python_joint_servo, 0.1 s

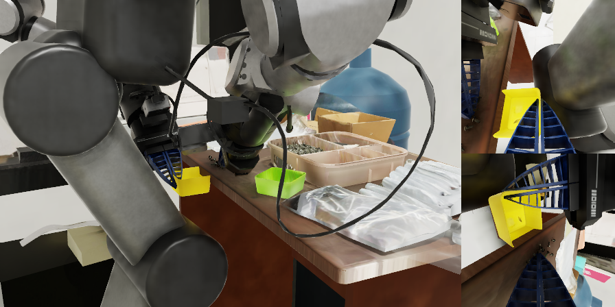R joints -5 -45 62 -116 146 -22 -25, 157 36 11, 17 77 -61, 13 60 79, 0. L joints 28 36 -28 -115 -111 -53 12, 61 49 -17, -2 -77 -64, -99 12 -11, 2. Camera -297 -723 267, 51 82 -26, 85 -53 0
right.servo_j([-0.083, -0.788, 1.081, -2.021, 2.553, -0.388, -0.428])
right.gripper.move(0.000)
left.servo_j([0.486, 0.635, -0.489, -2.009, -1.939, -0.917, 0.208])
left.gripper.move(0.002)

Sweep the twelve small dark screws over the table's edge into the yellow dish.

right.servo_j([-0.152, -0.814, 1.164, -2.016, 2.501, -0.370, -0.469])
left.gripper.move(0.000)
